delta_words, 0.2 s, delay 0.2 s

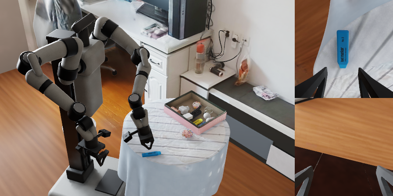R -238 1070 1084, -1 100 0, 84 1 -54, 89. L 5 1171 1292, 21 98 3, -21 1 98, 45. Camera 1249, 0 56 83, 100 0 0

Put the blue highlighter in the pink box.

R right 0 tipaway 0 L right 1 down 18 near 2 cw 1 open 1
